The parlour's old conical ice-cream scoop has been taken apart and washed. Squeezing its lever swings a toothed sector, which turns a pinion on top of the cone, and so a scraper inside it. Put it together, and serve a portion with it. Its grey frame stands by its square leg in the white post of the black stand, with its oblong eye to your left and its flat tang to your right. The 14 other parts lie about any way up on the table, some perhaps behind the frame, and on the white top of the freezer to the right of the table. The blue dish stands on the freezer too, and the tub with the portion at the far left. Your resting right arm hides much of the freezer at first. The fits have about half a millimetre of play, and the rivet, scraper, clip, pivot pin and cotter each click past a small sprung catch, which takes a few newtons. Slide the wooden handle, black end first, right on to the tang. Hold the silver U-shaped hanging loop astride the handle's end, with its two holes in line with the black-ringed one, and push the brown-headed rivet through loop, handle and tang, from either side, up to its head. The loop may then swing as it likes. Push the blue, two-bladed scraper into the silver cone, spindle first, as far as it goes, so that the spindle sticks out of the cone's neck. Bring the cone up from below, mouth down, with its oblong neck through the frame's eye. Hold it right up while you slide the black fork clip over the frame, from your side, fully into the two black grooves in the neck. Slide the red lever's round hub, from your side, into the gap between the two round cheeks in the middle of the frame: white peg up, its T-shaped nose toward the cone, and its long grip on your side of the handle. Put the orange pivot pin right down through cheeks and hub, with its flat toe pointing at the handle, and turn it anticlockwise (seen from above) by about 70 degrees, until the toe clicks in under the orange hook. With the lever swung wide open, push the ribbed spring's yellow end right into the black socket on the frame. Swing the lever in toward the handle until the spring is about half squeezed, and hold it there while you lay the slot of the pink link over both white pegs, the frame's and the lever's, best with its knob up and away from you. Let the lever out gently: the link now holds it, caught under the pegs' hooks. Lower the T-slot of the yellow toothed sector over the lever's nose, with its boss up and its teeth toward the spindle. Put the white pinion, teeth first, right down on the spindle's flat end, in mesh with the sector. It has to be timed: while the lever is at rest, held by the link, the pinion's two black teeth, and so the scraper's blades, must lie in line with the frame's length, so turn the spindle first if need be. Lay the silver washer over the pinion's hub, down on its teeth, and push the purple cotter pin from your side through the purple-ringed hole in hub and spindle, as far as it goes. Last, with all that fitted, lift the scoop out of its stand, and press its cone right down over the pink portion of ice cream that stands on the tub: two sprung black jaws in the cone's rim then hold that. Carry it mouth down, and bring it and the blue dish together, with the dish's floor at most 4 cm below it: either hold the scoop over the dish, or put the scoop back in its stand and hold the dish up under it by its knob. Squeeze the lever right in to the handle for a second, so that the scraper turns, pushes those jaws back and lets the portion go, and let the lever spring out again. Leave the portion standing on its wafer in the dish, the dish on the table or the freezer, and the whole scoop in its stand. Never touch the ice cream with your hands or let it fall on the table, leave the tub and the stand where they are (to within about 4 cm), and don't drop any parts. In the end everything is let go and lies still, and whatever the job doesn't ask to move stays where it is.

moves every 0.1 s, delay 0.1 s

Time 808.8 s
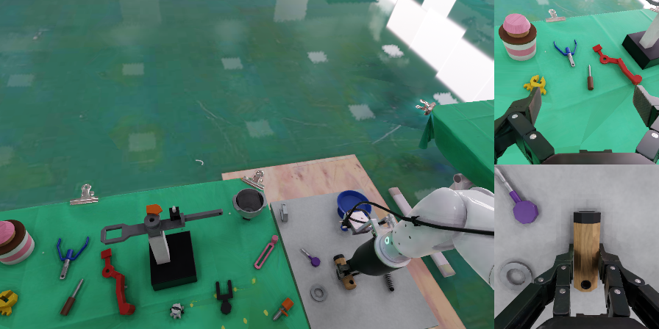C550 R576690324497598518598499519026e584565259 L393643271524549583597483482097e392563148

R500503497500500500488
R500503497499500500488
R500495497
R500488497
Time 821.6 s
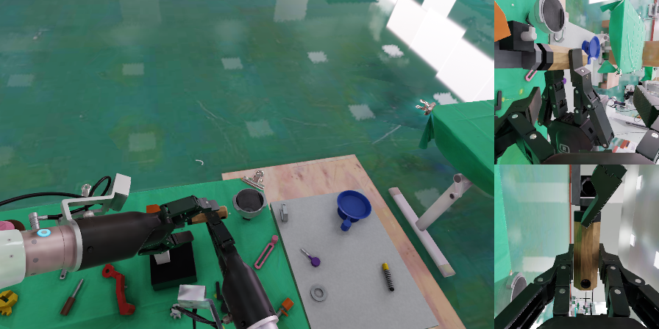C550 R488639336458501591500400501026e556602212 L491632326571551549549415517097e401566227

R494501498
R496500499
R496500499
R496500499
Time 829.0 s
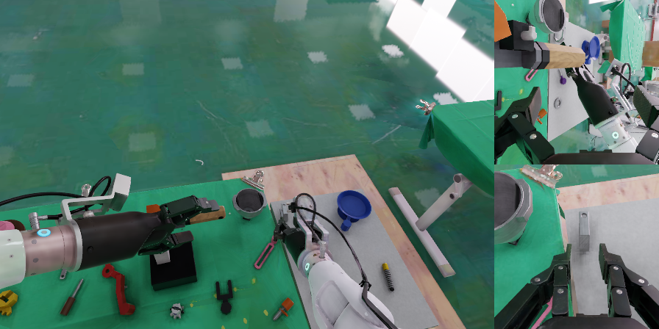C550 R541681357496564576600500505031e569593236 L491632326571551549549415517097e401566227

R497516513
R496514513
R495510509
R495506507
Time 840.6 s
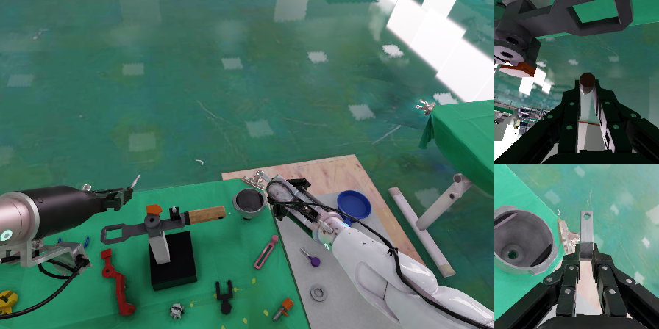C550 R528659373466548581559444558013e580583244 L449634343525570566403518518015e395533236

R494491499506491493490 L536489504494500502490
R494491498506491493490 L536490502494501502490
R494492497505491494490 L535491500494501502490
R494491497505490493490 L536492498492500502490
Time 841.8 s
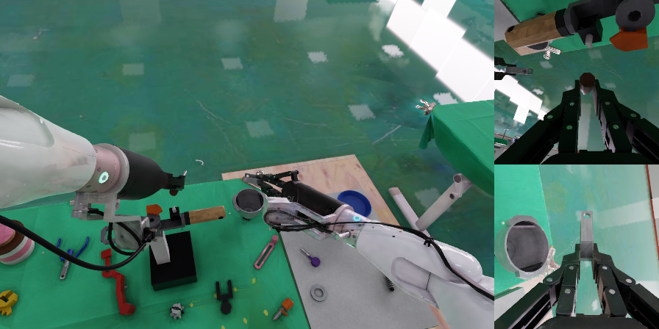C550 R517647365442541571504415552013e585580244 L473627344522582553402516516015e418522252

R494485487509486491490
R495484487510487492490 Le498508499
R496485486510486492490 Le497509499
R496486484510486492490
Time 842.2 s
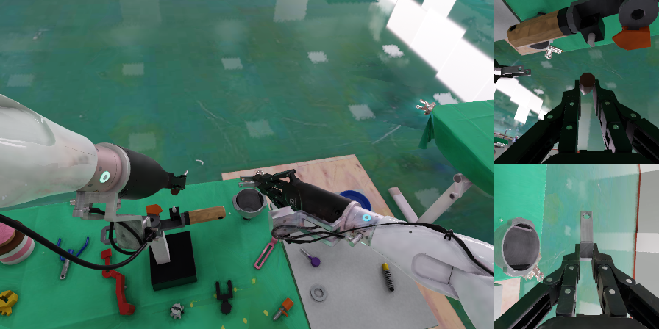C550 R515641360435539565485410540013e588578245 L474627344522582553403516516015e418523252

R496484485511486492490
R496485483511487492490
R497486483510487492490
R498487482511486493490
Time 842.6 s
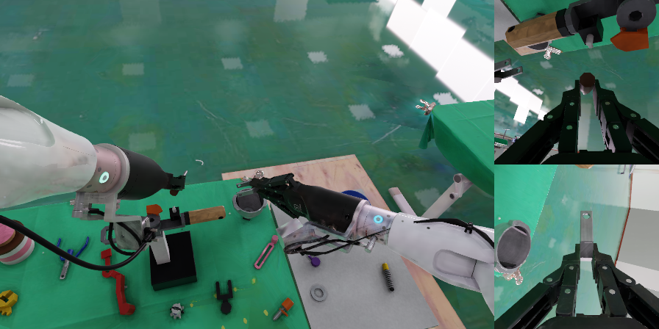C550 R512636352426539555466408519013e590575246 L474627344522582553403516516015e418524252

R498487482511486493490
R498491490506492496490
R499491492506493496490 Le498507499
R498493488507491495490 Le498508499
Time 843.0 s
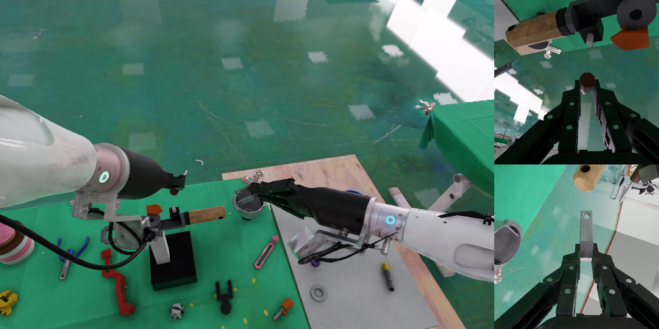C550 R511632346421538549458410503013e592572247 L474627344522582553403516516015e417524252

R499493489507492495490
R497497494504495497490
R495502496
R493503497e496506498
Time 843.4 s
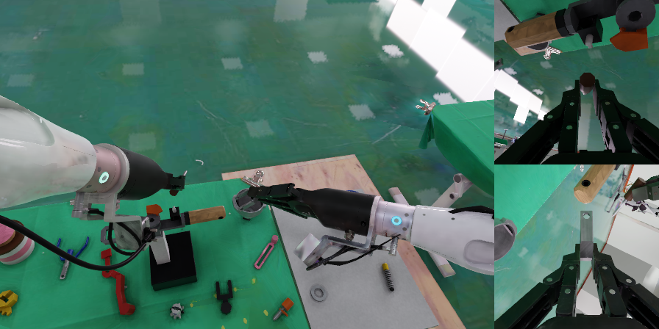C550 R511630342419540544452413491013e593571248 L473627344522582553402515516015e417526252

R491503496
R491503497501499500490
R492503497
R494501499
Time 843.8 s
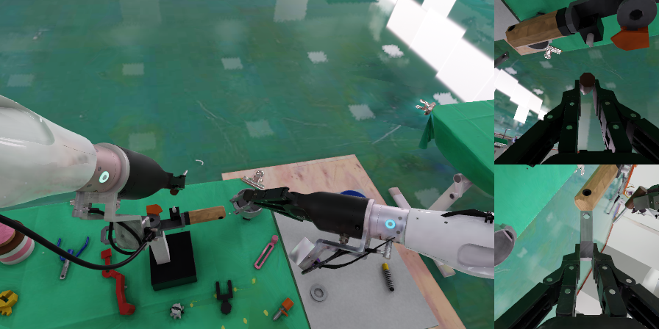C550 R508632341419540543452413490013e592572247 L474627344522582553403516516015e417526252

R497500500 Le499505499
Le499505499
hold
hold
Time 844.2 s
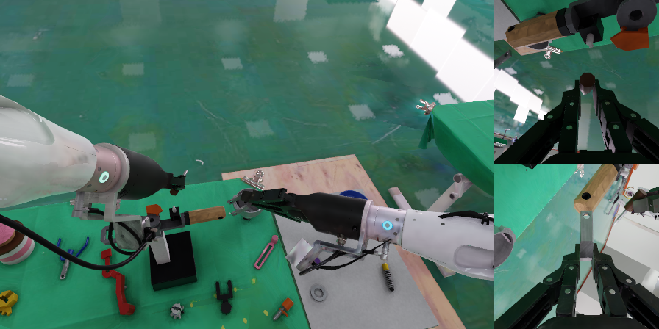C550 R507632341419540543452413489013e592573246 L474627344522582553403516516015e417527251

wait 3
R499500499502502501508
R497501498504504502500
R498506495503503501500
R499507497
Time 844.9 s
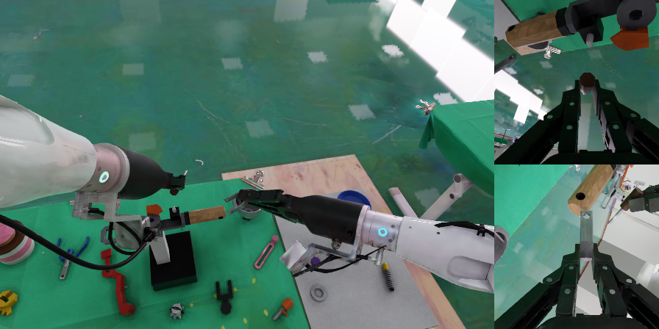C550 R506632341419537547453413488013e592576243 L474627344522582553403516516015e417527251

R497503499
R495502498
R495503497
R495504497
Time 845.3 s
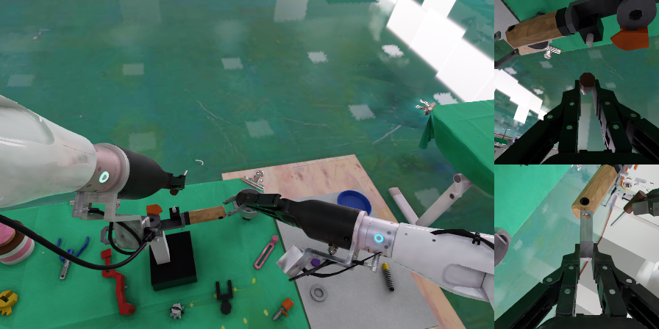C550 R505633340420536548453413487013e592577241 L474627344522582553403516516015e417527251

R495505497
R495505497
R494505496
R493505496
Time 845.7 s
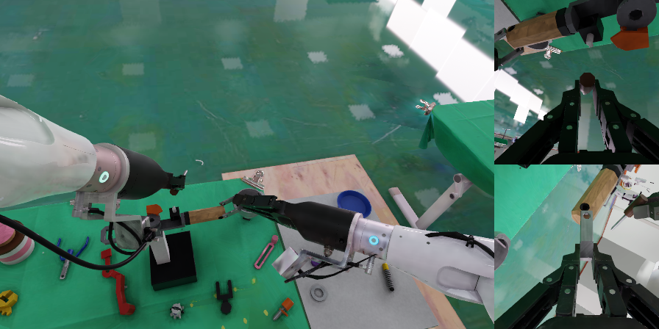C550 R503634340420536548453413488013e592578241 L474627344522582553403516516015e417527251

R493506496
R495504496
R497503497
R499503498
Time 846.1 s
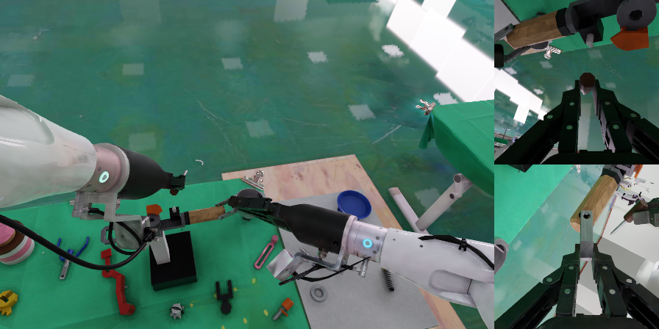C550 R501635339420536548453413487013e591579240 L474627344522582553402516516015e417527251

R500503498
R499501498
R499501498
R500502498
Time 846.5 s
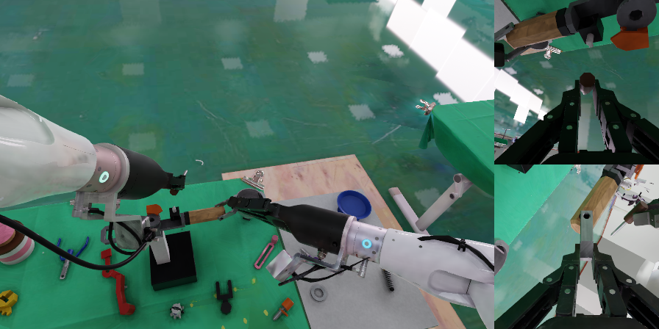C550 R501635339420536548453413487013e591579240 L474627344522582553402516516015e417527251

hold
hold
hold
hold
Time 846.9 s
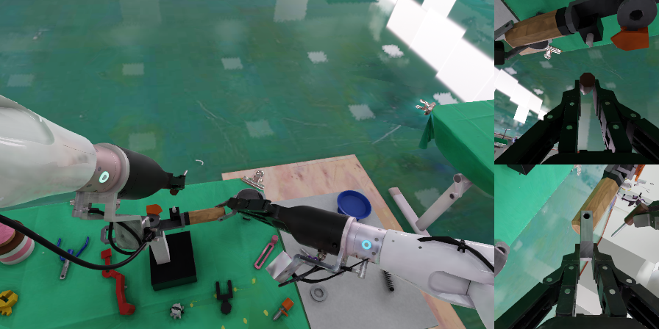C550 R501635339420536547453413488013e591579240 L474627344522582553402516516015e417527251

L500480500
L500460500
L502467502
L502491499
L500503496
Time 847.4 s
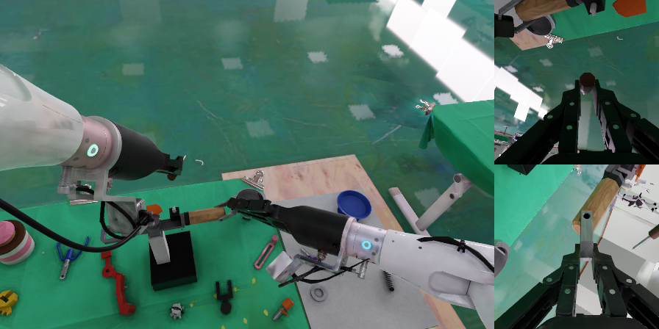C550 R501636339420536548453413488013e591579240 L474617345522581554402516516015e416521251

L500502498
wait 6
L501480500
L501460500
L501466504
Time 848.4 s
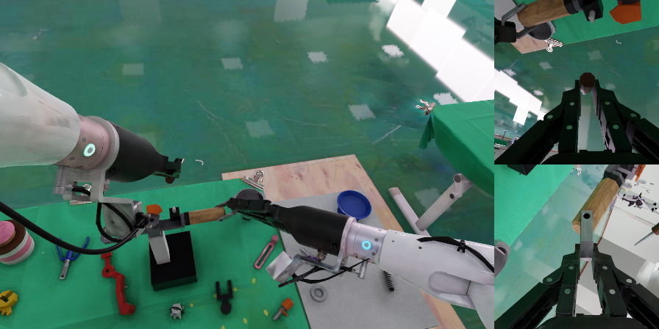C550 R501636339420536547453413488013e591579240 L473613343521582553402515516015e416519251

L500488502
hold
hold
hold
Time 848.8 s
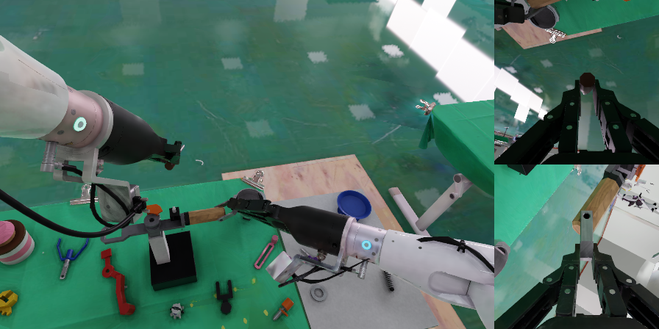C550 R501636339420536547453413488013e591579240 L474607344522582554403516516015e415516250

L502507499501500492490
L505514497503499485490
L503518495503498482490
L507514496504499481490
L508513496504497481490
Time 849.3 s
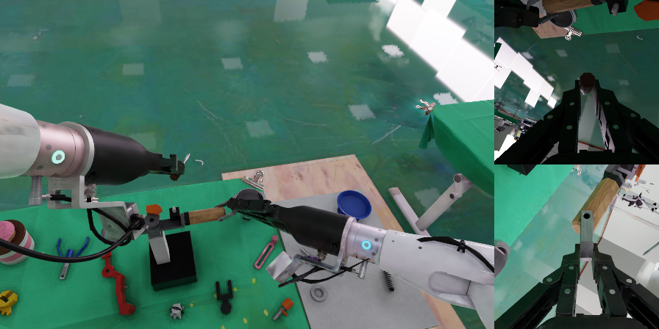C550 R501636339420536547453413488013e591579240 L476613342535576555406531516015e406524245

L508515494503496481490
L512514494504496482490
L511514494504495481490
L515514491504495482490
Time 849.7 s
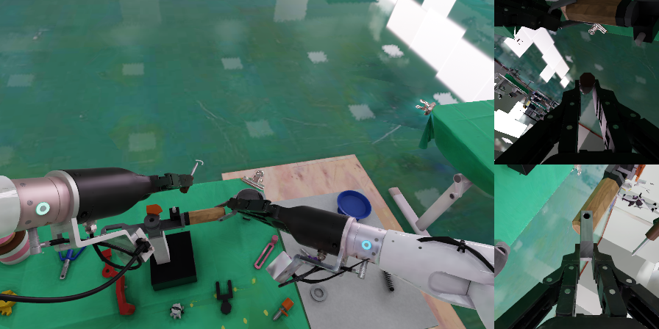C550 R501636339420536547453413488013e591579240 L481619339552559562419557515015e396544234

L513514492503492482490
L515512488505492484490
L515511484506492484490e509558459
L514510478506491484490e516564448
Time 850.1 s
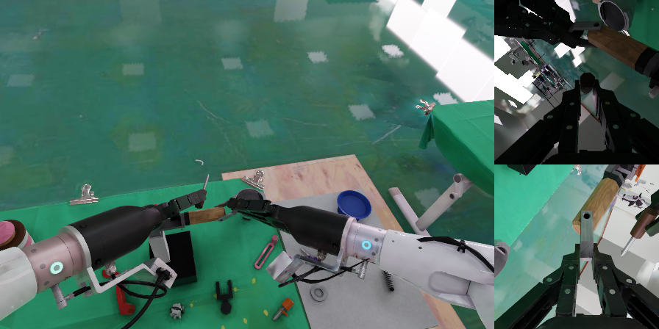C550 R501636339420536547453413488013e591579240 L487625335558541570434574511015e395562222

L514509475504490483490
L513507471503489483490
L511503468505491486490e522535455
L509503475503494491490e518525465
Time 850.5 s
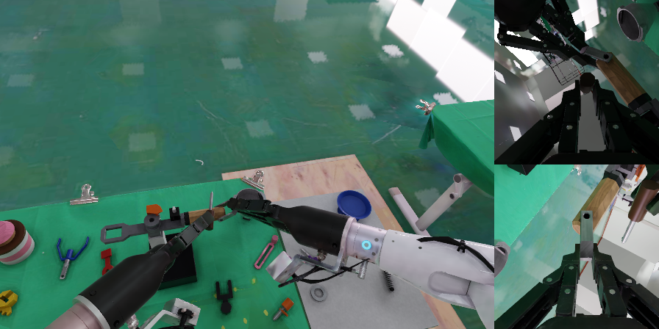C550 R501636339420536547453413488013e591579240 L491629324555524580451587508014e402581204

L508504479502493494490
L509503478500490489490
L513509475498493490490
L509512489497493493490
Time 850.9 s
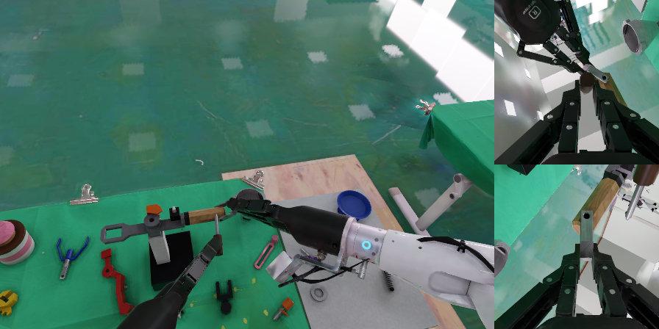C550 R501636339420536547453413488013e591579240 L496632313549517586462592504015e411591190

L507514499496493494490
L509515499495494494490
L505511501496494496490
L503507501498496497490
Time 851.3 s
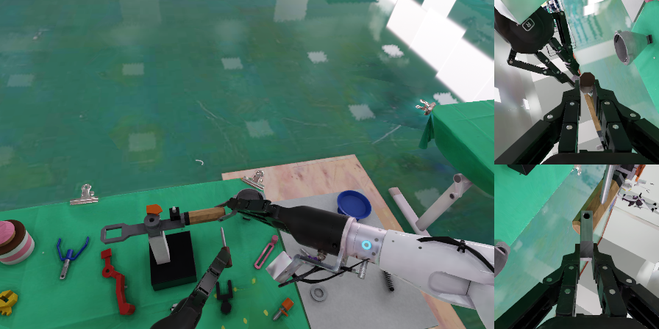C550 R501636339420536547453413488013e591579240 L499638311543518589469595496015e419596186

L501504504
L498501507
L499499509500499500490
L499500508
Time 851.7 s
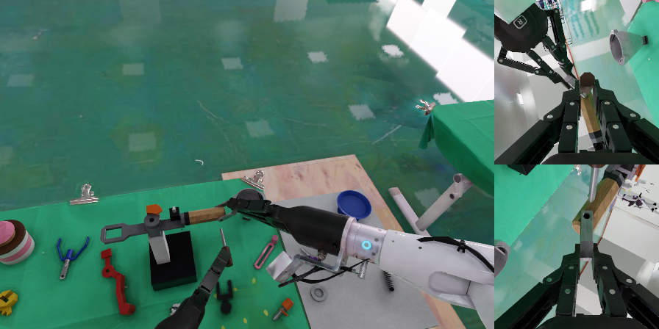C550 R501636339420536547453413488013e591579240 L499639313541519589471595493015e422597186

L498501508
L497501509
L499500505
L501499502
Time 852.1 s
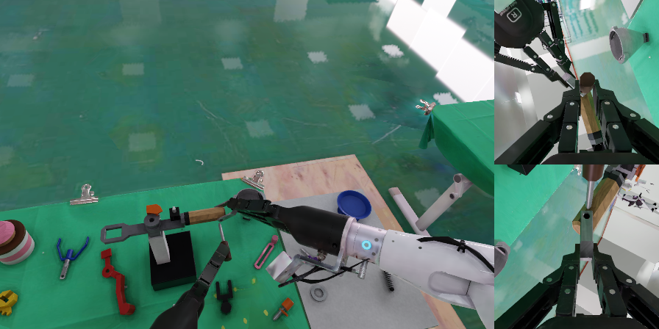C550 R501636339420536547453413488013e591579240 L498640315540519590472596492015e423597188

hold
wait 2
R501499500500502498500 L502499500499500500507
R501498500500504497500 L503498500498501499500
R502500500500503498500 L501497504498500498500
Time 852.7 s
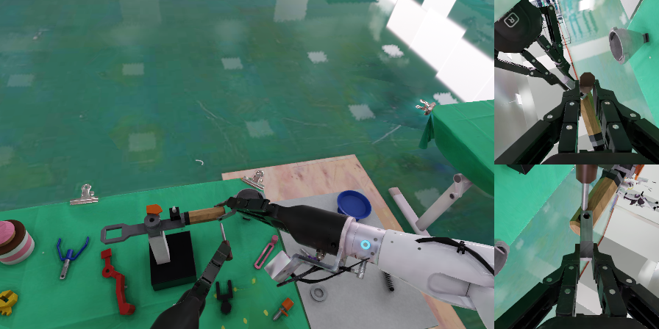C550 R500635339421537548452413488013e592579239 L499640316540520589470595493015e423597188

R502501500 L498499506
L497498508
L498499507e496497511
L497500508e495497512
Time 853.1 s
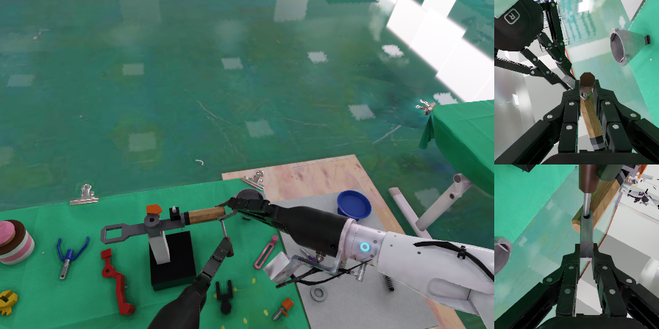C550 R501635339422538550451414489013e594579237 L499639317541520589472596491015e423597188

L496501507
L496501507
R498500498 L496501505
R498500498 L496500503
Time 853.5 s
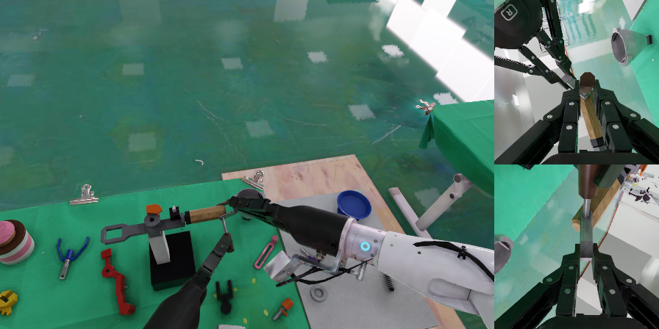C550 R502635339423538551450414490013e594579237 L500639319541520589472596491015e422596192

R498500498 L496500502
R499500498 L496500502
R499500498 L496500503
L495500503
L496500502
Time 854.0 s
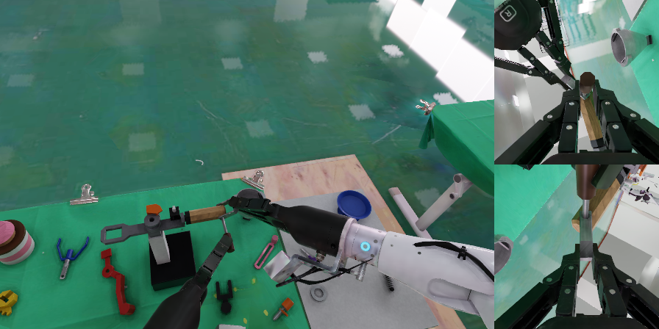C550 R502635339423538551450414490013e594579237 L500640320541521589472596491015e422596192

L496500502
L496500502
L496500502
L496500502
L496500502
L496500502
L497499499500499500490
L497499496
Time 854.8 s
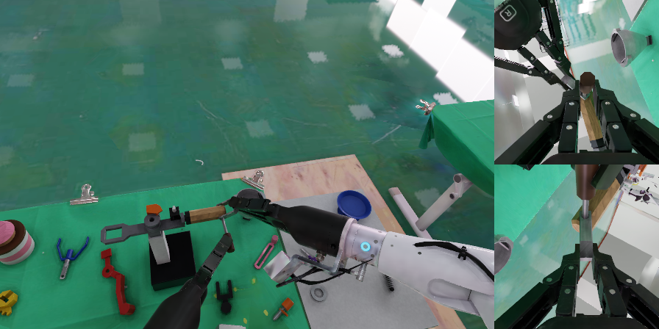C550 R502635339423538551450414490013e594579237 L500640319541521589472596491015e422596192

L498499495
R501500503 L500499494
R502500504 L501499493
R502500503 L501499493e496499499
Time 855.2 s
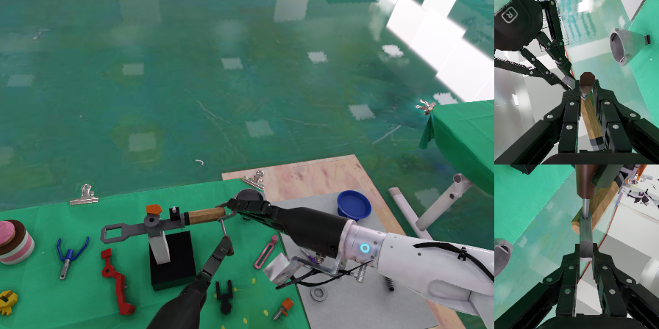C550 R501635338422538550451414490013e594579237 L500639317541521589472596491015e422597190

R501499503 L500500496e496498502
R501499503 L501500498
R501499502
hold
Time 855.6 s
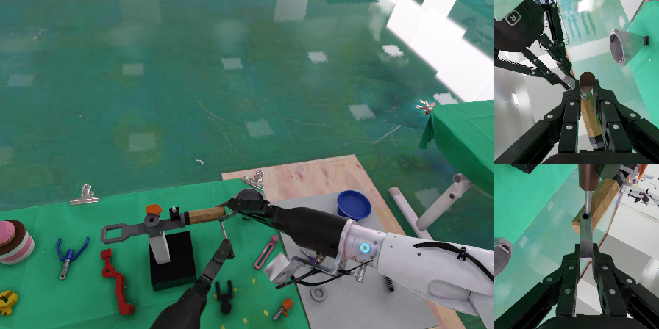C550 R501635338422538550451414490013e594578237 L500639316540521589472596490015e422596190

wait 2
R500500502498498500500 L500499500500501501507
R500501502496495501500 L500499500499502501500
R498499501498496501500 L499499503
R496497499 L498499507
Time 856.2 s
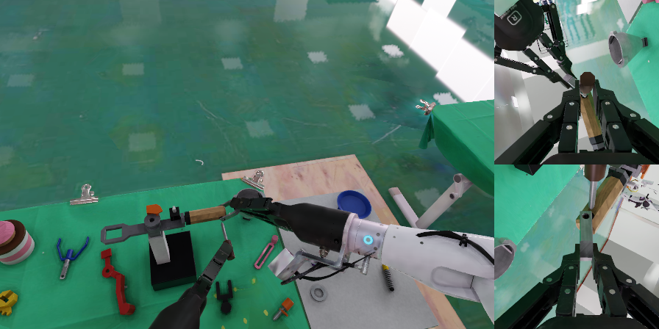C550 R502636340421540547451413491013e592577241 L500639316542521588472595490015e421596190

R497499497 L498501507
R499500498 L498501506
R499500498 L499500506
R499500497 L499500508
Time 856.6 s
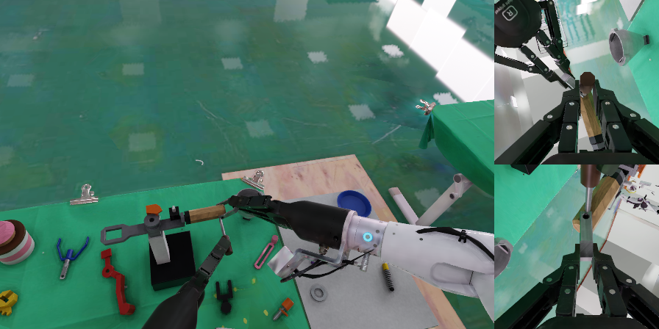C550 R501635340421539546451413490013e592577242 L499640318542522588472595490015e420596192

R499500497 L497499509
R498500497 L495498507e497497509
R499501498 L494497506e496497507
R499501498 L493497506
